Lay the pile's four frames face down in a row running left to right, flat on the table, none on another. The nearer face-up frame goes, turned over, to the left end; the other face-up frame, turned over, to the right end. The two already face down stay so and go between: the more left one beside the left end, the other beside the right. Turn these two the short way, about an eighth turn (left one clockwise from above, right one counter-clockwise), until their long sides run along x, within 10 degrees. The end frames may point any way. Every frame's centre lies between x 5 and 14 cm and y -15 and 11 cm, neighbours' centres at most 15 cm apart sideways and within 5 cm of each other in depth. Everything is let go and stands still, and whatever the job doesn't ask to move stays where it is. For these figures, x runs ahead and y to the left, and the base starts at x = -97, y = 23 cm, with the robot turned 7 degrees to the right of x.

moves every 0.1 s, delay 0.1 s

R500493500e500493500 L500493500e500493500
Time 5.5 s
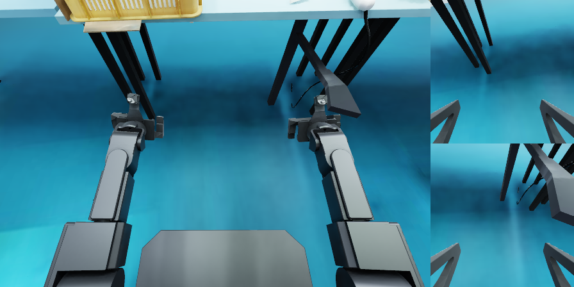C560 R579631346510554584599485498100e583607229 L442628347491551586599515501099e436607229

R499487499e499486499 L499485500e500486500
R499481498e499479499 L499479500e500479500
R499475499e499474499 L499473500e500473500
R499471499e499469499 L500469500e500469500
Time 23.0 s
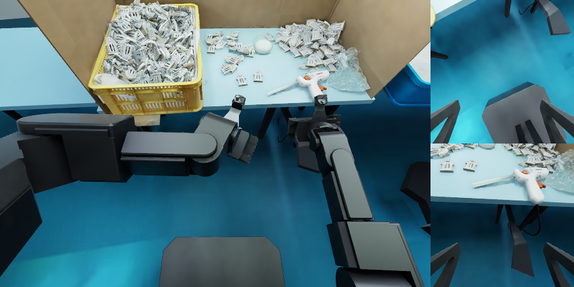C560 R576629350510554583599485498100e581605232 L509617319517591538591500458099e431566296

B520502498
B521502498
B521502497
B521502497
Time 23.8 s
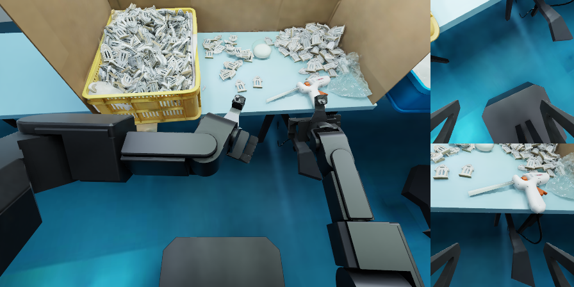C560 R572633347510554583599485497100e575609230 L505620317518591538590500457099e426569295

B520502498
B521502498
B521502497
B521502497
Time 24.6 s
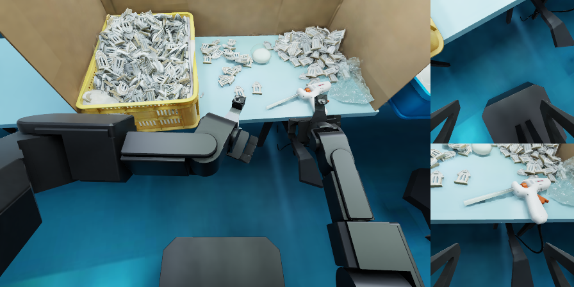C560 R576633352510554583599485498100e579609234 L509620321518591538590500457099e430569299

B520502498
B521502498
B521502498
B521502497
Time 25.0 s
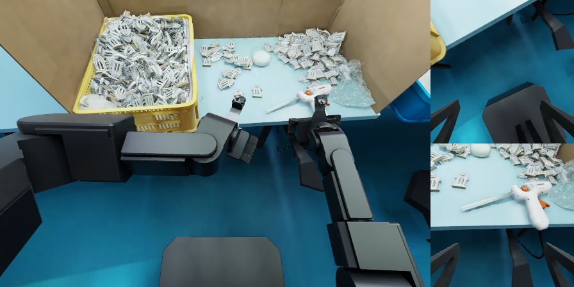C560 R573635349509554583599485499100e578611232 L506622318517591538591500458099e428571296

B521502497
B520502497
B520502498
B520502498
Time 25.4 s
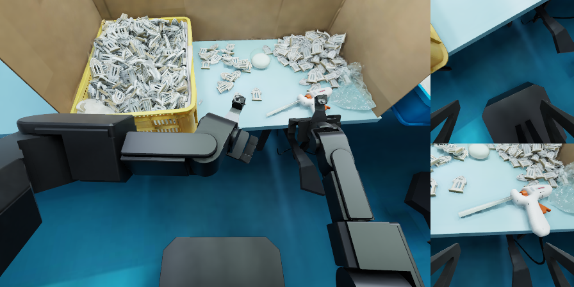C559 R576629352510554583599485498100e580605235 L509617321517591538591500458099e430566299

B520502498
B521502497
B521502497
B521502497
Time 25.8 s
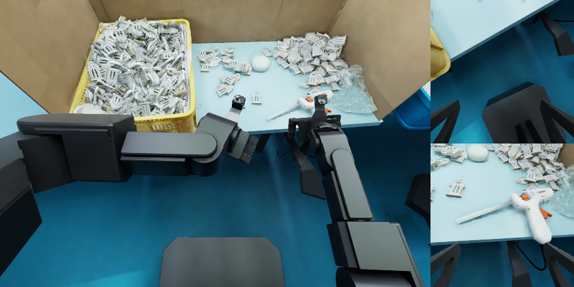C560 R579630346510554583599485498100e583606229 L512618315517591538591500458099e433567293

B521502498
B520502498
B520502498
B520502498
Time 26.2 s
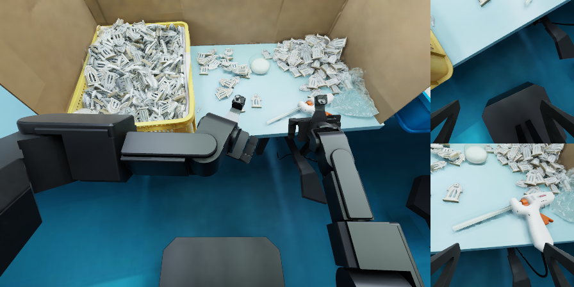C560 R573631349510554583599485497100e576607231 L506618318518591538590500457099e427567297

B520502498
B521502498
B521502497
B521502497
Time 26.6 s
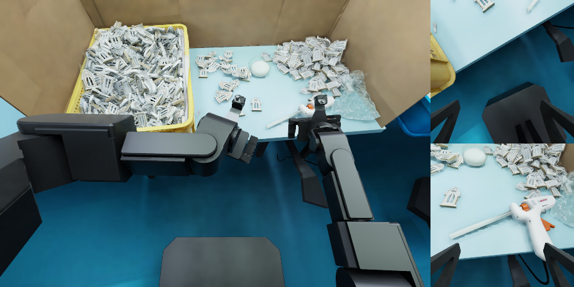C560 R570630349508554583599485500100e577606232 L504618317517591538591500460099e426567293

B521502498
B521501498
B520501498
B520501497
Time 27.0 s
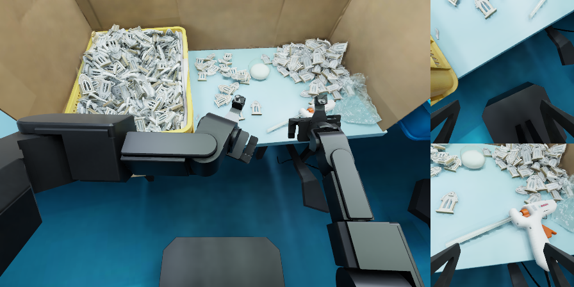C560 R576627352510554583599485498100e579603234 L508614321518591538590500457099e430563300

B520501497
B520501497
B521501498
B521501498
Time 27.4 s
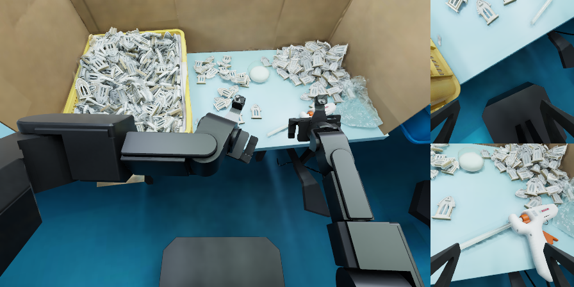C560 R576631350510554583599485498100e579607233 L508618320518591538590500457099e429567298

B521501498
B521500498
B521500498
B521500497
